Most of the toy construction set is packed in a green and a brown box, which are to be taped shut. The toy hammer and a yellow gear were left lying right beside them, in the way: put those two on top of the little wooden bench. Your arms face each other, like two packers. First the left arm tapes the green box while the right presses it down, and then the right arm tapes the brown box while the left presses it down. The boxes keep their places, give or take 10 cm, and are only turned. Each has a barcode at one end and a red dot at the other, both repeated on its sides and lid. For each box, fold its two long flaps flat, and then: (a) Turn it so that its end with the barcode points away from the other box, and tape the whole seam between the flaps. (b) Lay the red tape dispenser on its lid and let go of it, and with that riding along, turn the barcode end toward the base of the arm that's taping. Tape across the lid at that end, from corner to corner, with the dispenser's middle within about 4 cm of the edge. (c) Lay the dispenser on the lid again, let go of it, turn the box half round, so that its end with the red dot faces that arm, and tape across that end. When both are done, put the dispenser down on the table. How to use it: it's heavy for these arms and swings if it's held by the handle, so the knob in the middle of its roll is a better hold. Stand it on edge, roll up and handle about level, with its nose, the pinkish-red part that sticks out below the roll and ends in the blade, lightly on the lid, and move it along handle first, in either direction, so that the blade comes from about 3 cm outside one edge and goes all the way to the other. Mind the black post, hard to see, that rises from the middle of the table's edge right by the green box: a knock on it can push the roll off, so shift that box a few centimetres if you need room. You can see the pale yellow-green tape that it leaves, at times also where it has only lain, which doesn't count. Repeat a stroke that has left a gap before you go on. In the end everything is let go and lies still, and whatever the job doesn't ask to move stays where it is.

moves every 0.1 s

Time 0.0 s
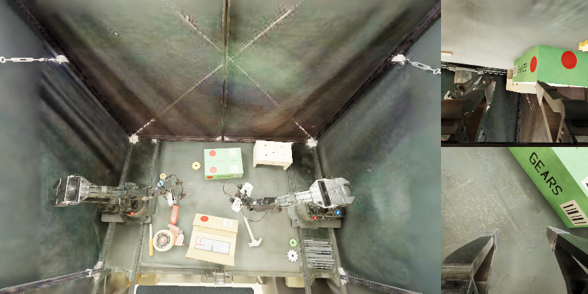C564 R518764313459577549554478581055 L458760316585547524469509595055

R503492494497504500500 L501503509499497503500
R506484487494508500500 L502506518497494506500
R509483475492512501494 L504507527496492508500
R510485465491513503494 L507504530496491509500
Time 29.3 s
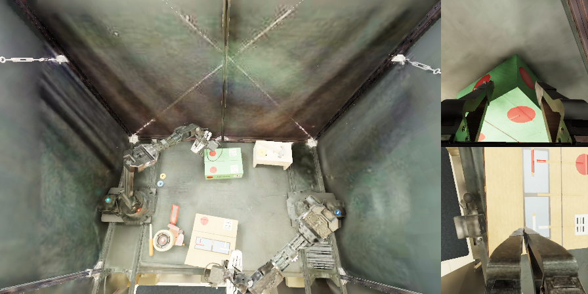C564 R503744231454585527516478596000 L479767375520597486556500583054

R495495449508497507500
R496499450508497506500
R498512462508497506500
R499523473507496506500
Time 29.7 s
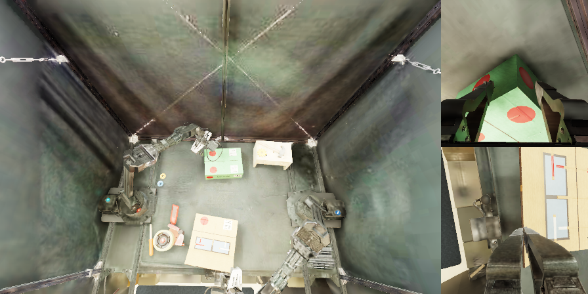C564 R501747218450578536516467593000 L479767375520597486556500583054

R499527481507497506500
R500524486504497505500
R502522489503497504500
R504511496501497503500
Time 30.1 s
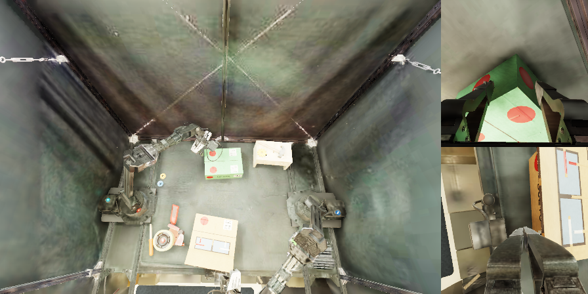C564 R500757217447574541516462591000 L479767375520597486556500583054

R505502502500497502500
R506490508499498502500
R504477512497498503500
R503470515497499504500
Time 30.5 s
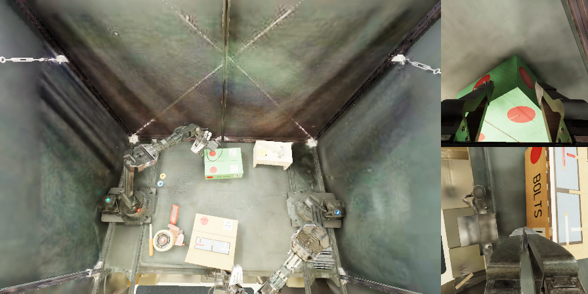C564 R502759222447574541514460591000 L479767375520597486556500583054

R503468517497499504500
R503471518498499503500
R504474518498498503500
R504478520497498503500
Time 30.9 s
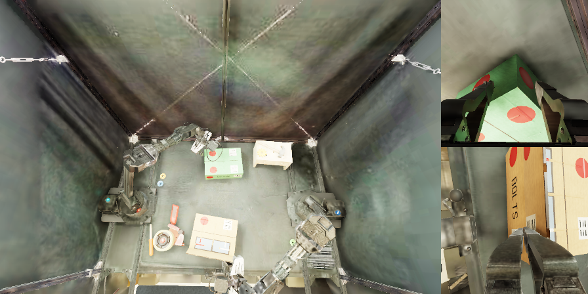C564 R504753231447574541515461591000 L479767375520597486556500583054

R504480520496498504500
R504484521493498504500
R504487521489498505500
R504493520484499505500
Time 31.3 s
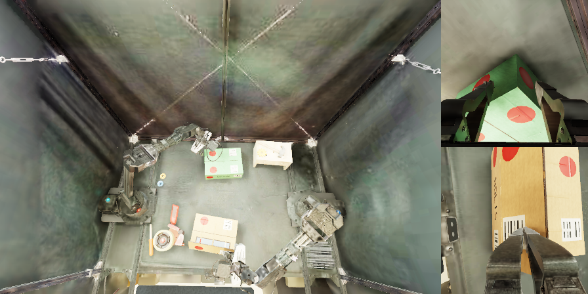C564 R505751240446576537515466593000 L479767375520597486556500583054

R504498519481499506500
R504506517480499505500
R504509513480499505500
R502505505486499504500
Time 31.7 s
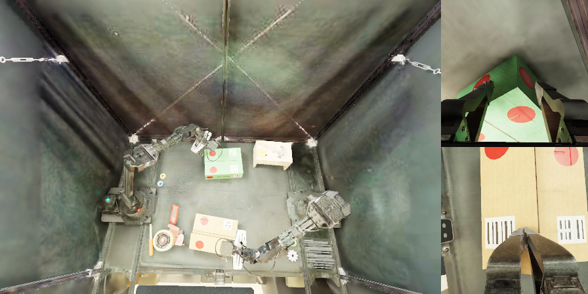C564 R507755249443579521517486598000 L479767375520597486556500583054

R501505500490498504500
R501506497492498504500
R501507497492498503500
R500504498494499503500
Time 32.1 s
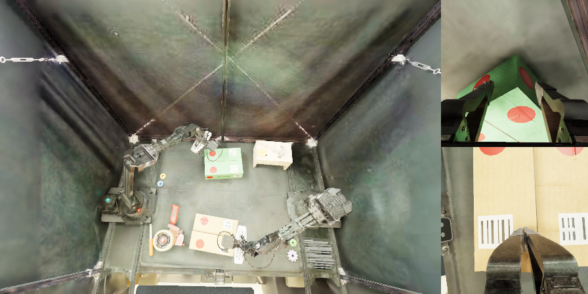C564 R507759251441580513517496598000 L479767375520597486556500583054

R499502496496499502500
R499501494498498502500
R499503493498498502500
R499504494
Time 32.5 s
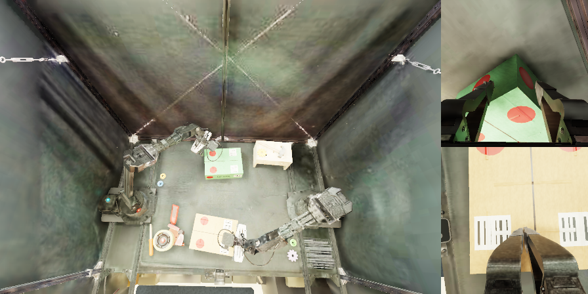C564 R507761252440580511518499598000 L479767375520597486556500583054

R499504494
R499504494
R499504494
R499504493
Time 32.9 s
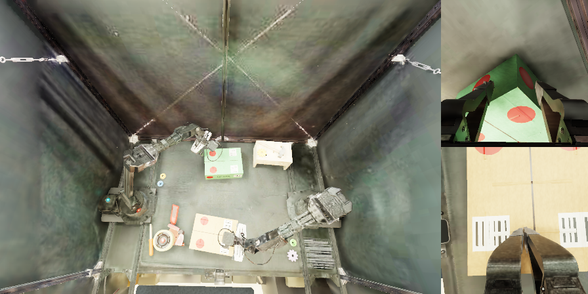C564 R507762253440579511518500598000 L479767375520597486556500583054

R500503493
R500502493
R500502493
R499501492
R499502492
R499501493
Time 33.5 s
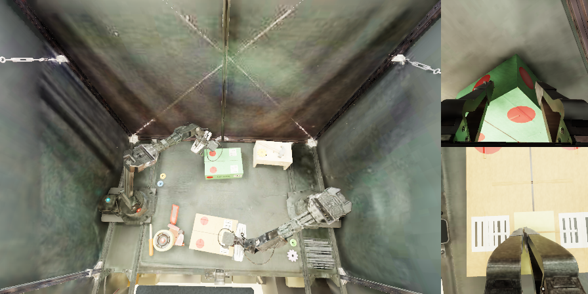C564 R507762253440579511517500598000 L479767375520597486556500583054

R499501494
R500501495
R500501496
R501501496
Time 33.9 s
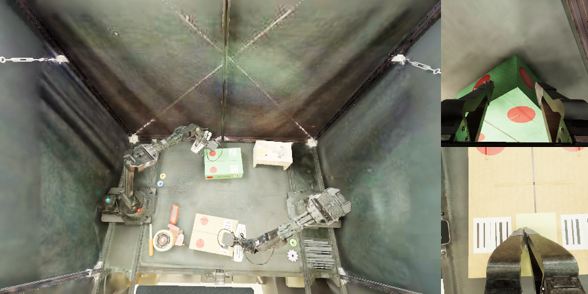C564 R507762252439579510517500599000 L479767375520597486556500583054

R502501497
R501501497
R501501497
R501501497
R502501498
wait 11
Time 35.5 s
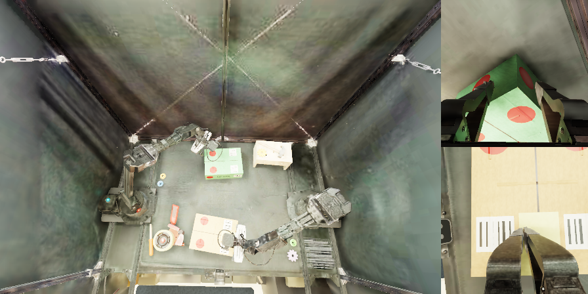C564 R507762251439579510516500599000 L479767375520597486556500583054

hold
R501493503
R502486506
R507483520499503498514
R508479534499505497510
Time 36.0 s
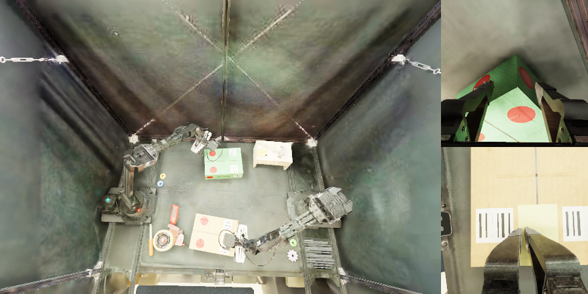C564 R510761252443581509516500599007 L479767375520597486556500583054

R506479541498507498507
R505483548498509498509
R507487549498508498509
R508489549498508497506
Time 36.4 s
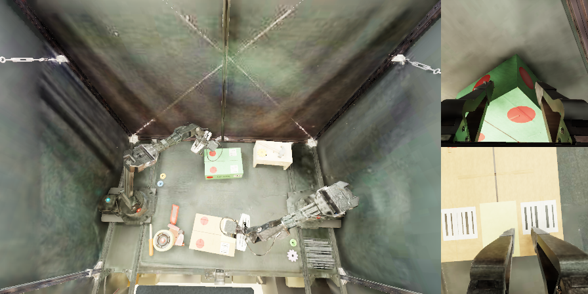C564 R514759265448585511522501598019 L479767375520597486556500583054

R510491551498508497511
R510491551498508497510
R510491550498508497506
R511492550498508497511
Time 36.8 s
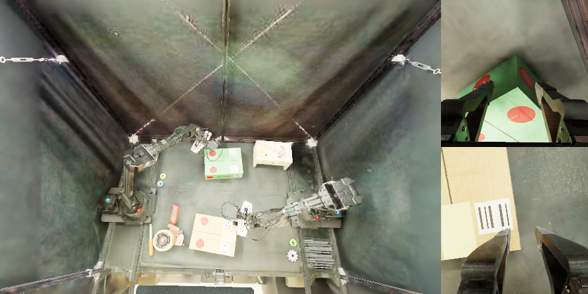C564 R518758279454588512528501596031 L479767375520597486556500583054

R511492550498508498511
R512492550498508498506
R512493550498508497511
R512493550498509497510
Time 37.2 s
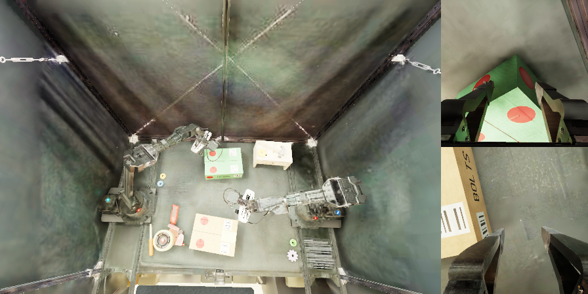C564 R522758293460591513535502594045 L479767375520597486556500583054

R513493549498509497506
R513493549498508497507
R514493549498508497506
R513492549499508497500
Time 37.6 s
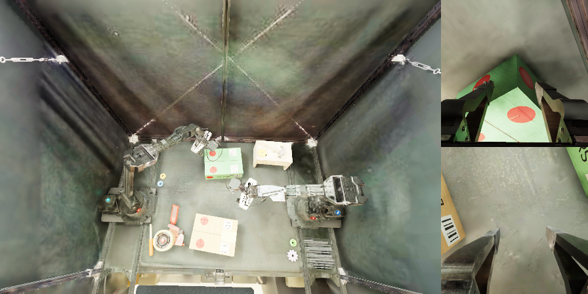C564 R527759307467594513541502591053 L479767375520597486556500583054

R512492549499508497500
R511491549499508497500
R510491550499508498500
R510496550499508497500
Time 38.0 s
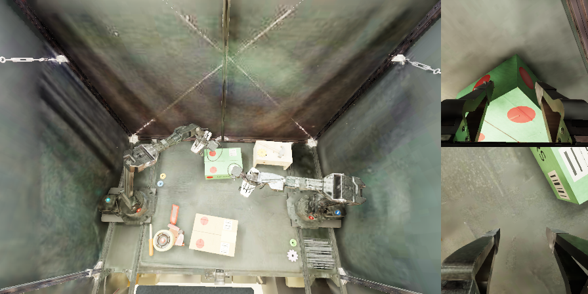C564 R532758321474596513547501588054 L479767375520597486556500583054

R510499550499508497500
R509500546499508497500
R506498535500506498500
R503502528500504499500
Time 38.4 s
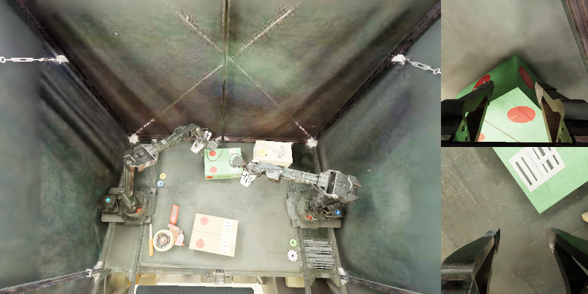C564 R535760332479597512553501585054 L479767375520597486556500583054

R500505524501503500500
R500507523501504500500
R500505522501504501500
R500503520501503501500
